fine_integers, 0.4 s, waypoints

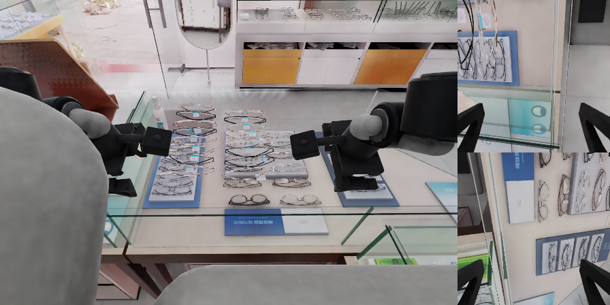R 366 -153 315, 27 0 -96, 96 -1 27, 89. L 354 250 315, 17 -17 -97, -99 0 -17, 89. Base. Camera 64 61 668, 70 1 -71, 0 -100 -1
36560,-15299,31505,20824,20696,2773,8879,35413,25018,31469,-21852,22236,-3792,8879,0,0,0

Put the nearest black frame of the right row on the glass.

36563,-15296,31502,20833,20701,2765,8879,35426,25024,31470,-21846,22234,-3795,8878,1962,-432,41
